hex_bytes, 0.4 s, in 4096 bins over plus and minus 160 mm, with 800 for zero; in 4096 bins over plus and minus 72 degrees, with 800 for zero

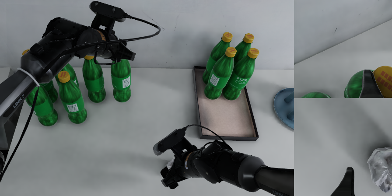R 112 673 226, -20 95 25, 78 0 62, 70. L -51 475 475, 33 73 60, 89 -3 -46, 27. Camera 721, 4 83 56, 100 -5 0

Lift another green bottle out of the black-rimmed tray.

7FF7FC8048008008005108087FD7F37FA8007F4FFF
